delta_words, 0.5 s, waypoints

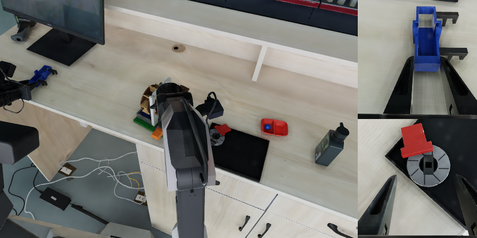R 101 662 481, 64 72 28, 34 6 -94, 64. L -523 682 714, 28 35 89, 95 0 -30, 29. Camera 704, 1 78 63, 100 -2 0

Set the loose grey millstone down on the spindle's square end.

R right 22 down 22 away 5 cw 1 tipright 1 close 1 L right 0 tipaway 0 close 12
